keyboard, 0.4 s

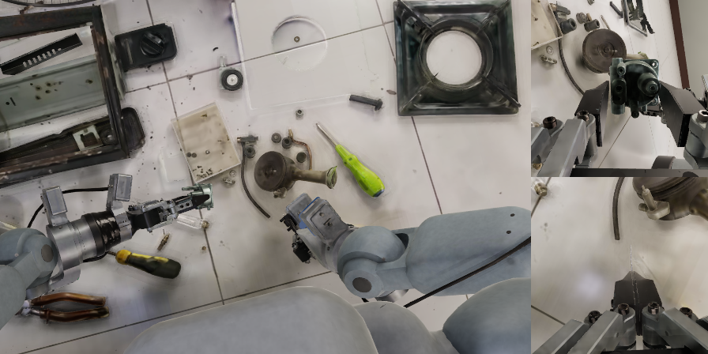R 51 1413 153, -32 91 26, 73 5 69, 1. L -109 1342 192, 87 34 36, 41 -90 -14, 39. Camera 1474, 0 99 17, 100 0 0

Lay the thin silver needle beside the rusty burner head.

R> d26 f19 w10 i1 q10 l3 x1 L> a15 r11 s5 i5 q2 l2 x39
